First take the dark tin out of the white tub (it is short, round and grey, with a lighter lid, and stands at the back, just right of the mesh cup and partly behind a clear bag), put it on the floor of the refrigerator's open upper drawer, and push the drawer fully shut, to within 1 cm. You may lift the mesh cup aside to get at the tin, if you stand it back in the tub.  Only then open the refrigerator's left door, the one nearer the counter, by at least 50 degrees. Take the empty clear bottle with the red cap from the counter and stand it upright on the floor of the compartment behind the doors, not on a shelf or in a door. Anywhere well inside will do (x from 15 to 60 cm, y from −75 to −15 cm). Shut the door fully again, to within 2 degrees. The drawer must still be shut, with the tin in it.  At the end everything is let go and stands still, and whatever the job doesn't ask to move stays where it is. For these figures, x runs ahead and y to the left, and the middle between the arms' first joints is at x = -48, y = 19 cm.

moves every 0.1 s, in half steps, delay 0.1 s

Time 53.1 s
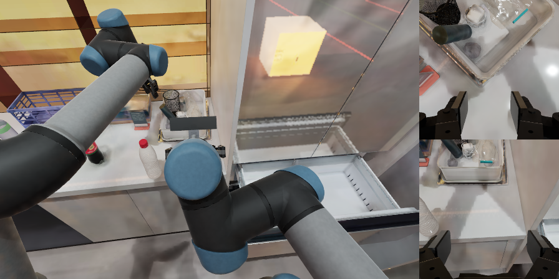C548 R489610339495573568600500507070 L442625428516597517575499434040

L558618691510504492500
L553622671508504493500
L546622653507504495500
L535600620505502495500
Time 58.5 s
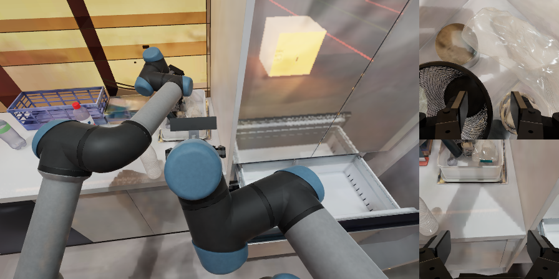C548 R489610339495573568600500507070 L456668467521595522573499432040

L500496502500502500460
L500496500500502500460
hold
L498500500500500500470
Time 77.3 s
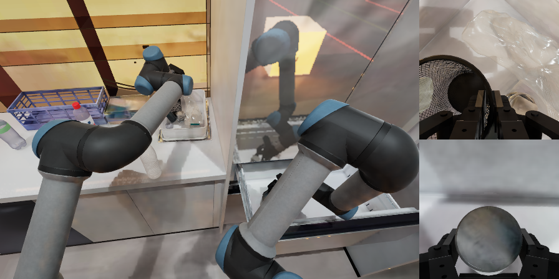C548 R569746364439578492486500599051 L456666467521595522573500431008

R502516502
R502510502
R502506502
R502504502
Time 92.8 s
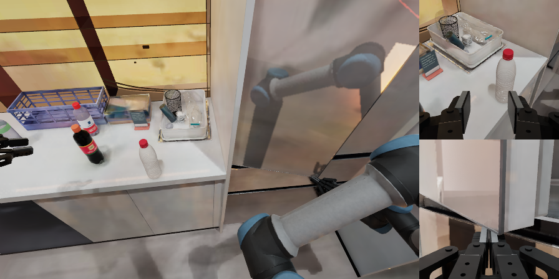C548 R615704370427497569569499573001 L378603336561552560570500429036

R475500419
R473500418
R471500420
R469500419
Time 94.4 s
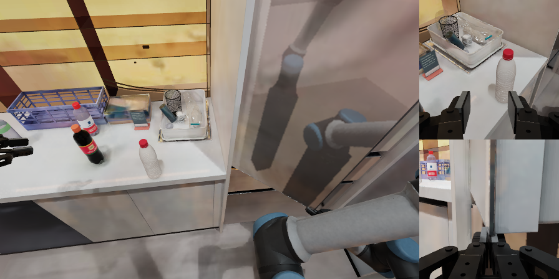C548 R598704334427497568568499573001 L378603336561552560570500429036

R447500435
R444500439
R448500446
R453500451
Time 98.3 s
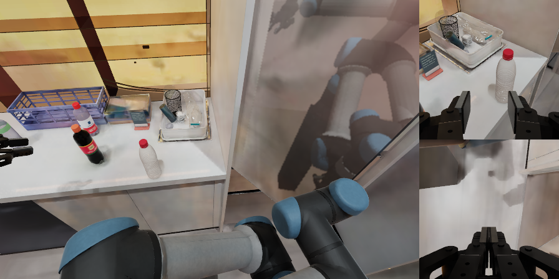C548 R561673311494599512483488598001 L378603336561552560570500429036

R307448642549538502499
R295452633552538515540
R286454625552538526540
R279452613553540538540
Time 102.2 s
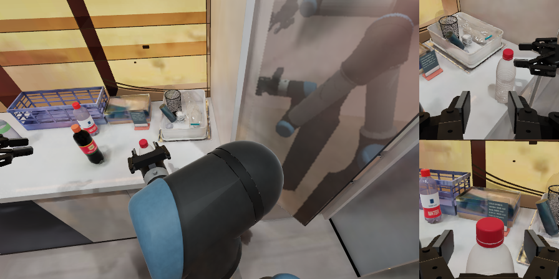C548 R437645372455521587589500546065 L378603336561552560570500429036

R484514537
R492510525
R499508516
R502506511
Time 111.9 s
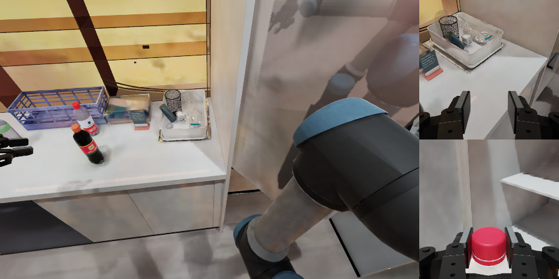C548 R601618374424526560562499578029 L378603336561552560570500429036

R429546630494496499490
R428554640495502497490
R431560647495506497490
R442560643498512498490
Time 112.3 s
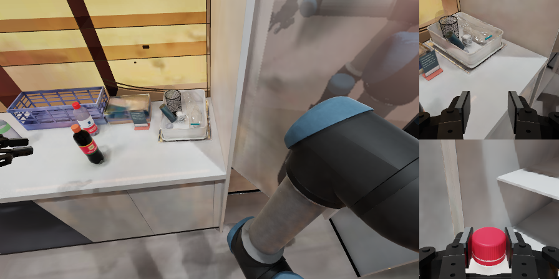C548 R593624389424528559561501579029 L378603336561552560570500429036

R452556637500516498490
R463546623502518498490
R472538609504520501490
R479526594506520501490
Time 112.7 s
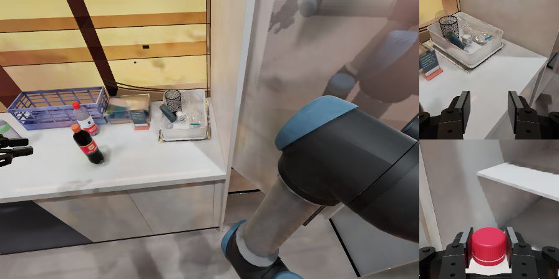C548 R588631406429529564567500574029 L378603336561552560570500429036

R486518581505520503490
R491508570507520504490
R495502560507520504490
R501496551507520504490
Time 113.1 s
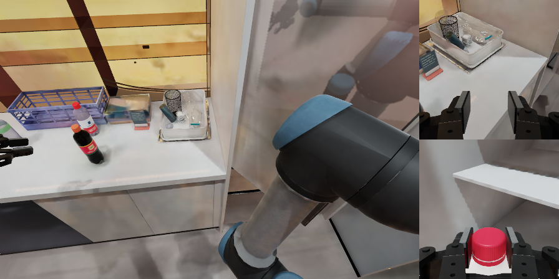C548 R587633416434527570573499568029 L378603336561552560570500429036

R505494544505520503490
R508490537505520503490
R511490533505520505490
R514490528505522505490
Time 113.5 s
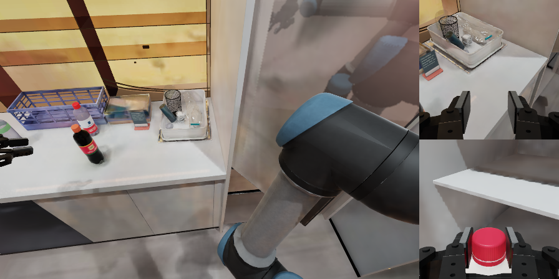C548 R588632421440524576579499562029 L378603336561552560570500429036

R517492524505522505490
R520498521505524505490
R521504517507524506490
R517520516505518505490
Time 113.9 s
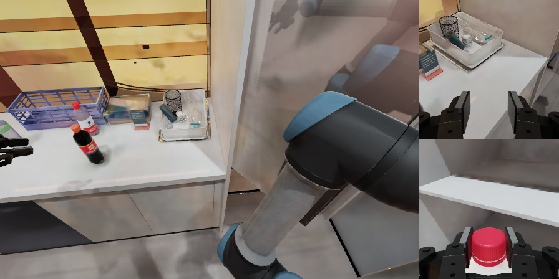C548 R590631424447521582584500554029 L378603336561552560570500429036

R513536513505514503490
R510544512503510503490
R508546510
R505536507
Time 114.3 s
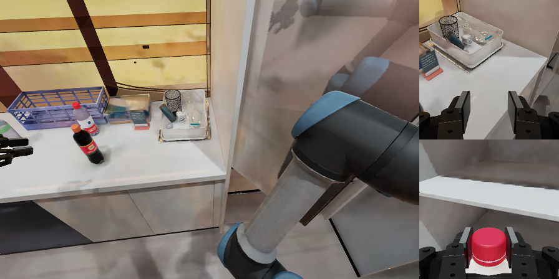C548 R592635425451519585587500549029 L378603336561552560570500429036

R503524505
R503512505
R503506503
hold
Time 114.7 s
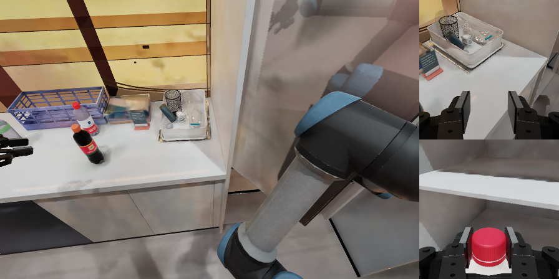C548 R592638426452518586587500549029 L378603336561552560570500429036

hold
hold
hold
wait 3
R498498500500498500521
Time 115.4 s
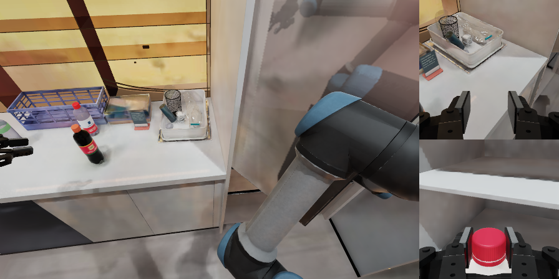C548 R592639426452519586587500548029 L378603336561552560570500429036

R498498500500498500521
R498498500500500500521
R498498500500500500521
R500496500500500500515
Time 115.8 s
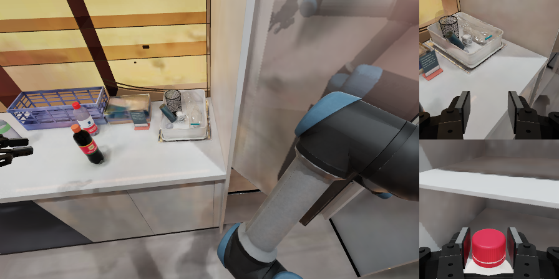C548 R592639426452519586587500549049 L378603336561552560570500429036

hold
hold
hold
hold
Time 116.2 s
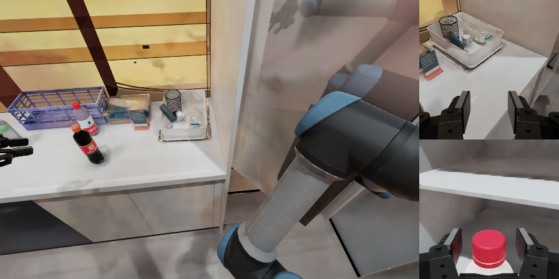C548 R592638426452519586587500549050 L378603336561552560570500429036

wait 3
R499490496
R498478491
R497458487
R498444481
R496444479499496496500
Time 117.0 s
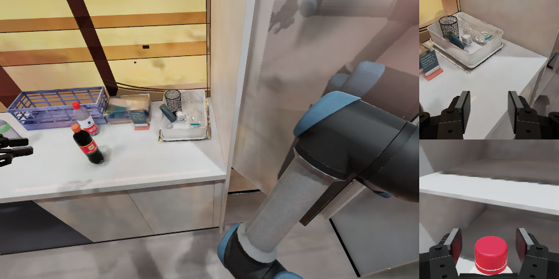C548 R592635425452519586587500549050 L378603336561552560570500429036

R493448478499492494500
R489462477498484489500
R482474478496478489500
R481484473494476490500
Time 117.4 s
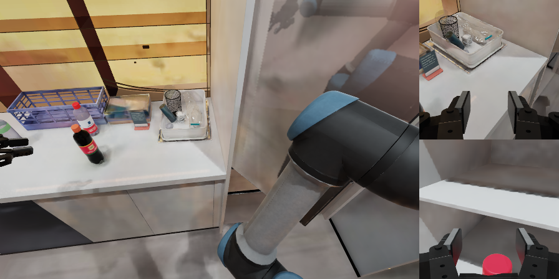C548 R590629423449521583585497553050 L378603336561552560570500429036

R478490471493474494500
R480490463490474498500
R479490456487474503500
R482490441485474505500
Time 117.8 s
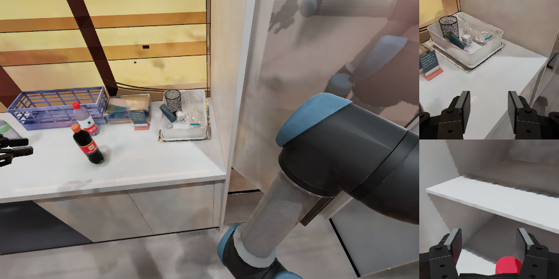C548 R588628420440525576578497562050 L378603336561552560570500429036

R485488427483474504500
R498492399482472500500
R509496377480472496500
R526500354483470484460
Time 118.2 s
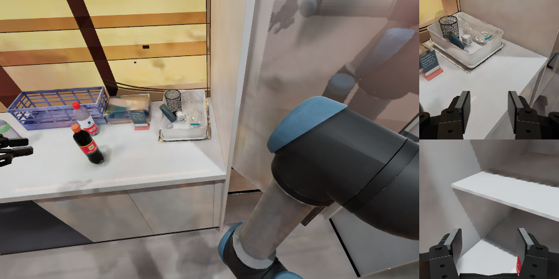C548 R587627411432530567571503570050 L378603336561552560570500429036

R538504336487470477460
R557508316492470463460
R572512301498470452490
R586516285499472447464
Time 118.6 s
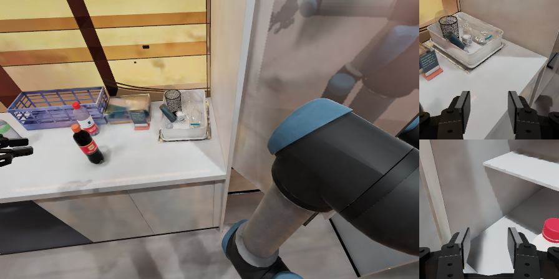C548 R592628391429541557562499578021 L378603336561552560570500429036

R596520277500474443479
R597524273496480444490
R592526275494484445490
R579526270488490452500
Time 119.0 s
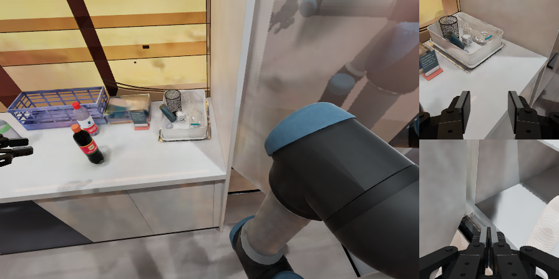C548 R603630365435558550552485584001 L378603336561552560570500429036

R566524265482494459500
R531522265479500473500
R500518269476506487499
R454514279474512505499
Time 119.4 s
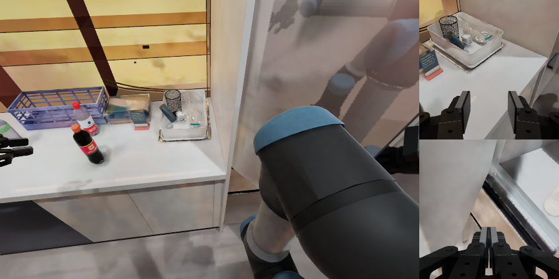C548 R610632338445571544547483586001 L378603336561552560570500429036

R417510289475516519499
R375502321482522535499
R347498348490528545499
R340490408506538548499
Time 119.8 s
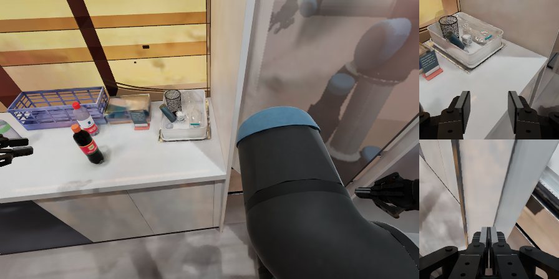C548 R600633313442570541554496584001 L378603336561552560570500429036

R343486459520546549499
R371482519533558546499
R400480562544566540499
R435482572540562531499
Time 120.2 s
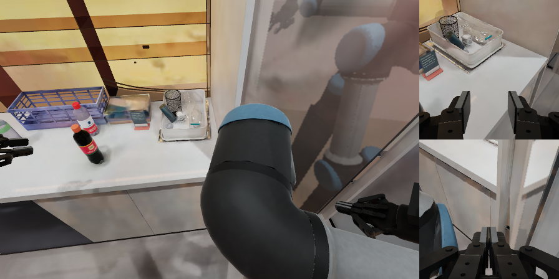C548 R581631309439554559570501571001 L378603336561552560570500429036

R462484570536554524499
R483490550523538515499
R493494531514524509499
R499498516507512506499
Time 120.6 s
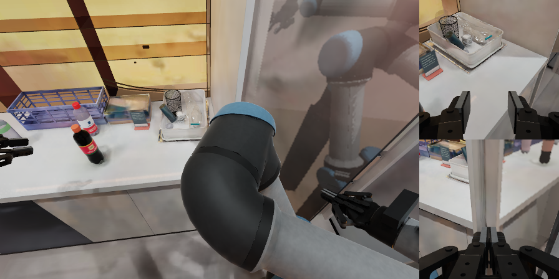C548 R577629317449540577583500555001 L378603336561552560570500429036

R500500508503506503499
hold
hold
hold
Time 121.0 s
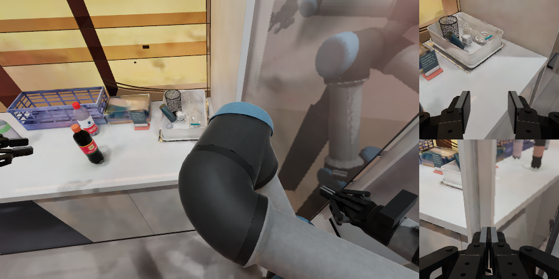C548 R577628318451538578585500553001 L378603336561552560570500429036

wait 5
R503500503
R508500508
R515500514
R522500519
R531500527
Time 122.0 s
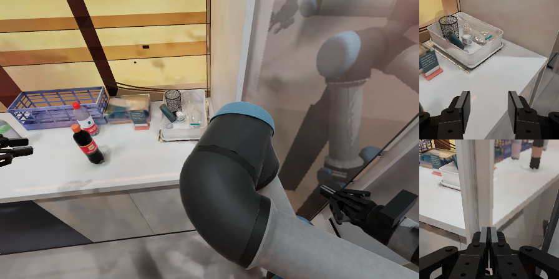C548 R578629319451537579585500553001 L378603336561552560570500429036

R538500533
R549500546
R559500556
R575498576
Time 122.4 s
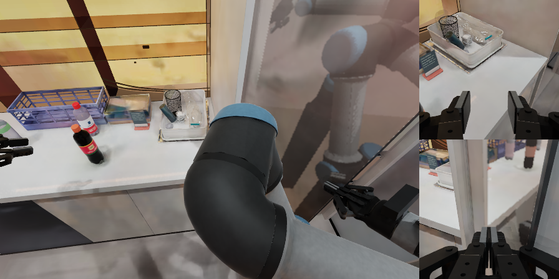C548 R583629323451537579585500553001 L378603336561552560570500429036

R588498593
R598498614
R604498631
R603498647
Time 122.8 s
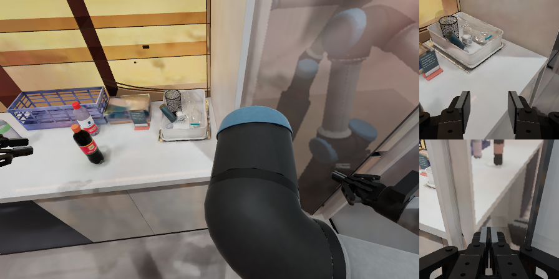C548 R593629334451538578585500553001 L378603336561552560570500429036

R600498659
R592496670
R584496676
R571496681
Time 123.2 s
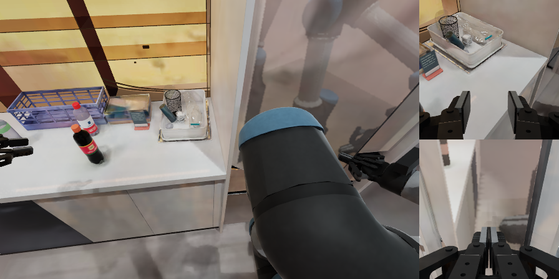C548 R605629352451538578585501553001 L378603336561552560570500429036

R562496686
R547496678
R536496672
R524494651
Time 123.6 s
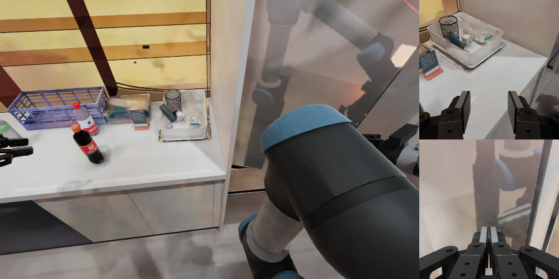C548 R613629373451538578585500553001 L378603336561552560570500429036

R516494631
R510494605
R506496583
R503496562
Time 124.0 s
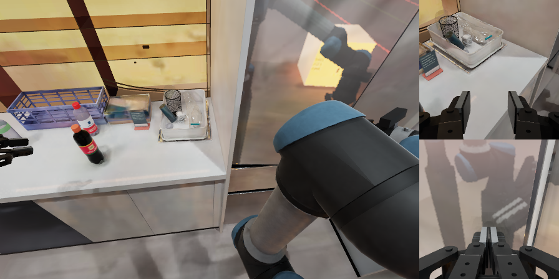C548 R615629388451538578585500553001 L378603336561552560570500429036

R500496547
R499496534
R498496528
R498496520
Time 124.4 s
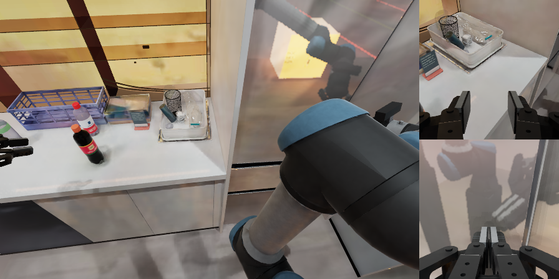C548 R615629393451538579585500553001 L378603336561552560570500429036

R499496514
R498496510
R499496506
R499496504
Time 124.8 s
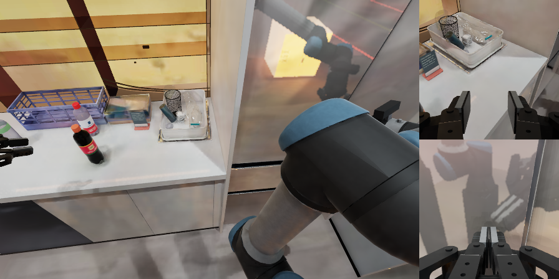C548 R615629394451538579585500553001 L378603336561552560570500429036

R499496504
R499498504
hold
hold
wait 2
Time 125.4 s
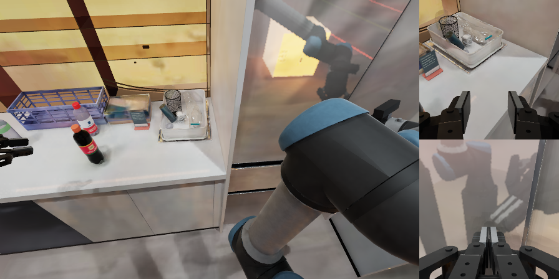C548 R615629395451538578585500553001 L378603336561552560570500429036

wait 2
R506496489
R513490478
R530476449500500500540
R547464424500500500540
R560452403500500500540
R568444388500500500540
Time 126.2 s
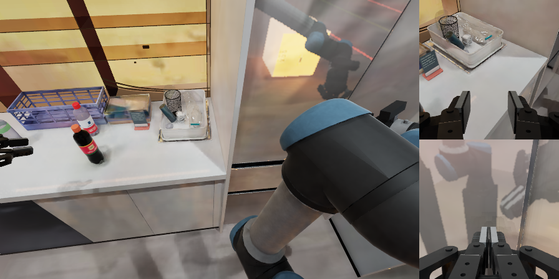C548 R619626389450538578585500553015 L378603336561552560570500429036

R561450399500500500540
R550456413500502500540
R534468440500502500540
R521480462500502498540
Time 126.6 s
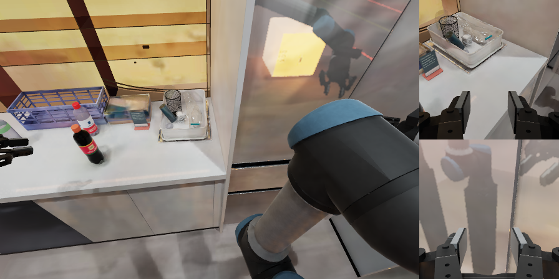C548 R626621378450537578585501553054 L378603336561552560570500429036

R511486478500500498531
R505492487500500498517
R502494492500500500505
R501496494
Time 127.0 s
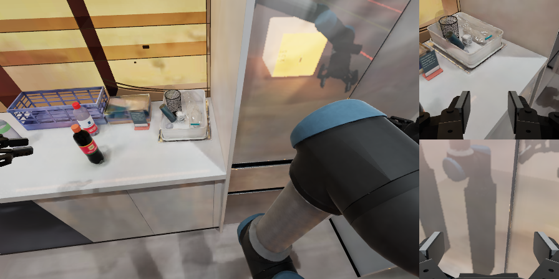C548 R627620376451537579585500553084 L378603336561552560570500429036

R501496496
R500498498
hold
hold
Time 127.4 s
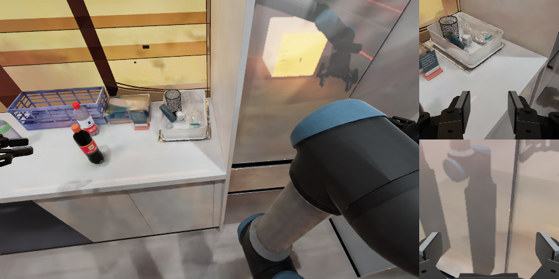C548 R627619375451537579585500553085 L378603336561552560570500429036

hold
hold
hold
hold
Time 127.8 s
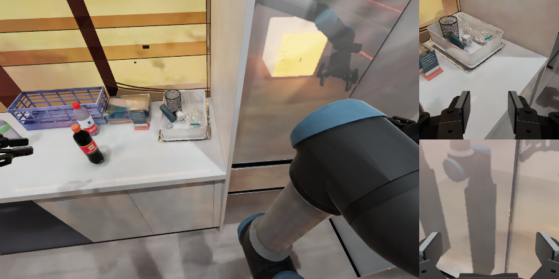C548 R627619375451537579585500553085 L378603336561552560570500429036

hold
hold
hold
hold
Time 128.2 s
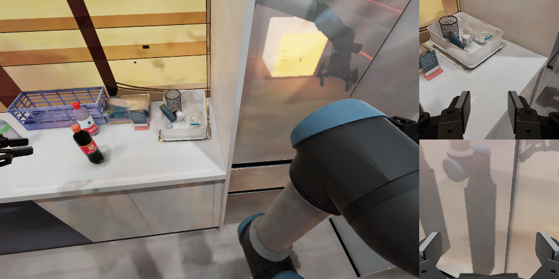C548 R627619375451538579585500553085 L378603336561552560570500429036

hold
hold
hold
hold
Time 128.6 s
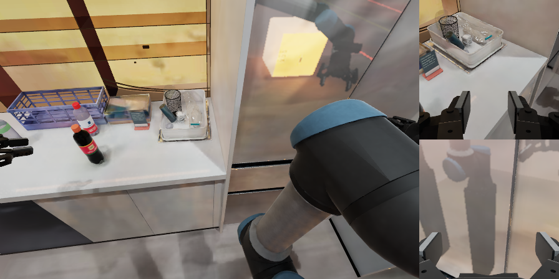C548 R627619375451537579585500553085 L378603336561552560570500429036

done
